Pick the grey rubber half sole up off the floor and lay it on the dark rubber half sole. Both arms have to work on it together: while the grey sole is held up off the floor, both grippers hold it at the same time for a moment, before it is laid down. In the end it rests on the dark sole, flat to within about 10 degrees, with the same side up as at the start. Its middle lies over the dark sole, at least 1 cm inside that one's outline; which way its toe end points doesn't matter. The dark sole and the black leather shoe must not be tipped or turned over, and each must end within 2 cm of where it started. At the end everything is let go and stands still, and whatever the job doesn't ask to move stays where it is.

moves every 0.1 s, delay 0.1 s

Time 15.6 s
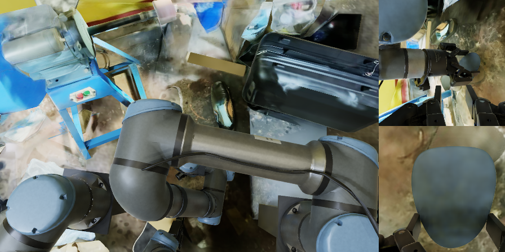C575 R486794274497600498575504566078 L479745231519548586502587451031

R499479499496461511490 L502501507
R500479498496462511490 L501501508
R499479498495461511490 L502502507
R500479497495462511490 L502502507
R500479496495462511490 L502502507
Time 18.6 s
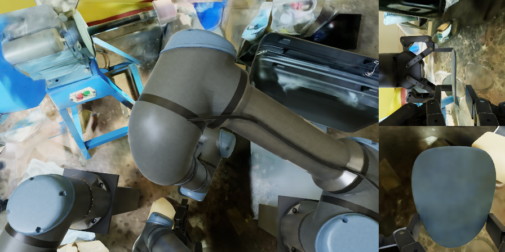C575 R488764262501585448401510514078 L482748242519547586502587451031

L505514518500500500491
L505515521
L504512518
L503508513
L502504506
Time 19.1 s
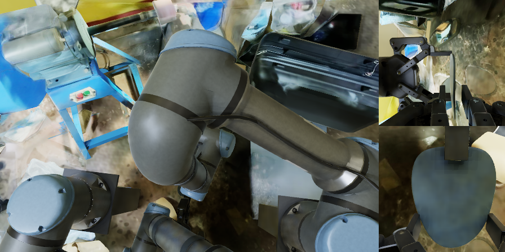C575 R487764262501585448401510514078 L485753249519547586502587451021

L501502504
L501501501500500500478
L500500501500500500478
L500500500500500500480
L500500500500500499495
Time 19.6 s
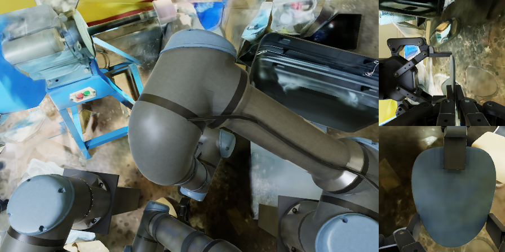C575 R487764262501585448401510514078 L485754250519547586501587451004

hold
hold
hold
hold
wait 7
L500500500500500500529
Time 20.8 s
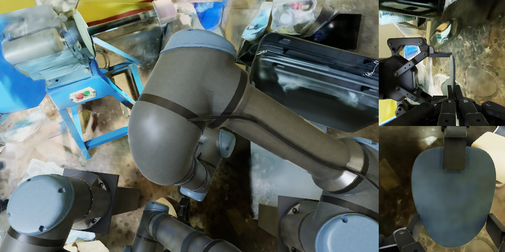C575 R487764262501585448401509514078 L485754250519547586502587451003

L500499500500500500529
L500499499500500500528
L500500499500500501517
L498496493500500501505
L497493487
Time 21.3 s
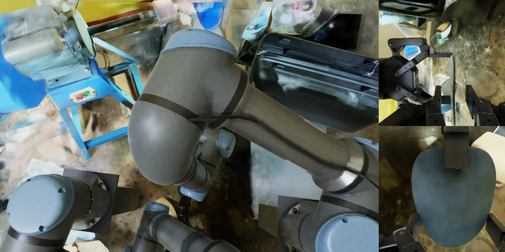C575 R487764262501585448401509514078 L485754250519547586502588452032

R500502506501503500490 L495485473
R499505513502505499490 L494481465
R497509527505511498490 L493477460
R495512535506514496490 L493479463
R493515547508520496490 L493482468
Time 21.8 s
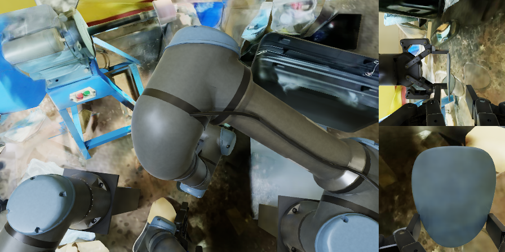C575 R487766267498587451403510522078 L482747237519547586501588452032

R490518554509522495490 L494484472
R489519559510524495490 L496488479
R488519559510524494490 L498491484
R487519558509525495490 L499496493
R486520558509525495490 L500498497
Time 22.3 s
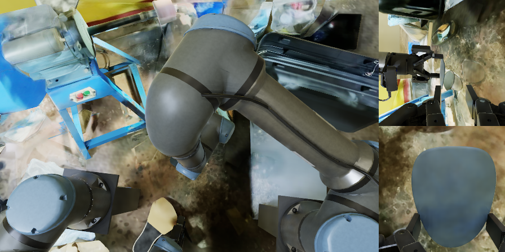C575 R482773292491594466418512555078 L480741227519547586501588452032

R486521557509525495490
R486522557510524494490
R486523556510524494490
R486524555510524495490
R486528553509525495490
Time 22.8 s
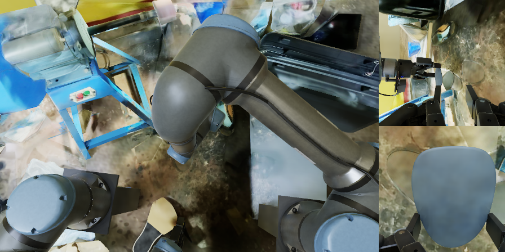C575 R476783318490598484446508584078 L480741227519547586502587452032

R485531552509525495490
R487532543507518496490
R490531534505511497490
R495529520502504499490
R498527513
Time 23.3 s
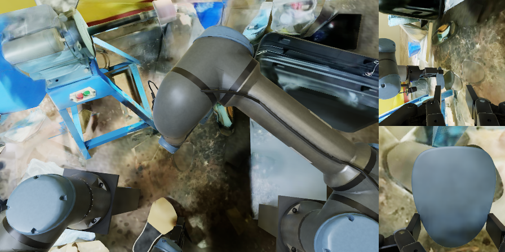C575 R470796337493600498471500596078 L480741227519547586502588452032

R501521504
R500517502
R501512500
R500510500
R501506500
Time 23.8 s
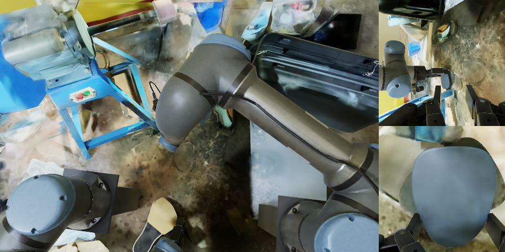C575 R470804339493600498472500596078 L480741227519547586502587452032

R501504500
R501502500
hold
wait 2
R500501500500500500514
R500500500500500500511
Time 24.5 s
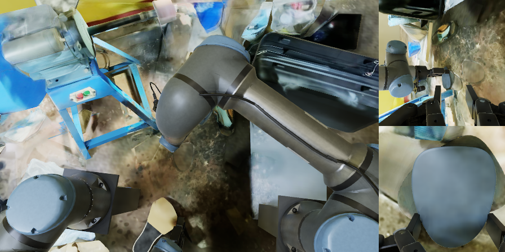C575 R470805339493600498472500596078 L480741227519547586502587452032

R500500500500500500511
R500499500500500500507
R500494500
R500488500
R499473501
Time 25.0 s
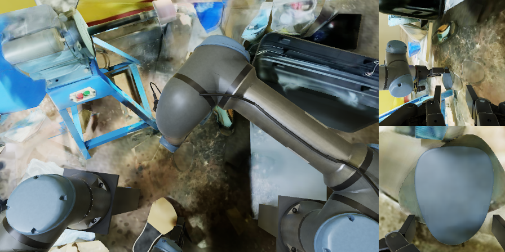C575 R470804339493600498472500596088 L480741227519547586502588452032

R499462501
R499454501
R499454501
R498463501
R499471501
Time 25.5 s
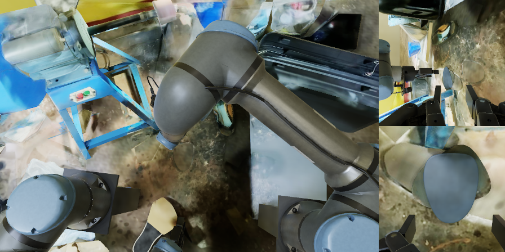C575 R470788339493600498472500596088 L480741227519547586502588452032

R499485501
R499492501
R499498501
hold
hold
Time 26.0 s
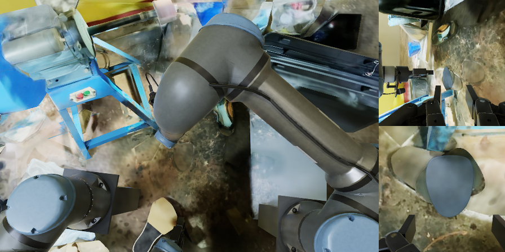C575 R470783339493600498472500596088 L480741227519547586502588452032

hold
hold
hold
hold
hold
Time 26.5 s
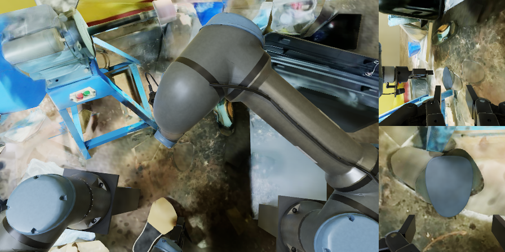C575 R470782339493600498472500596088 L480741227519547586502588452032

hold
hold
hold
hold
hold
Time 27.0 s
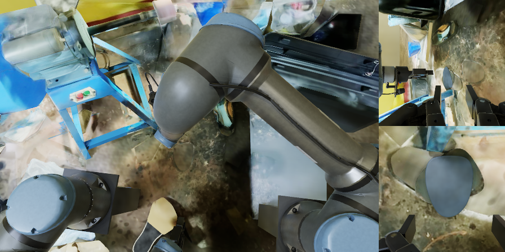C575 R470782339493600498472500596088 L480741227519547586502588452032

done
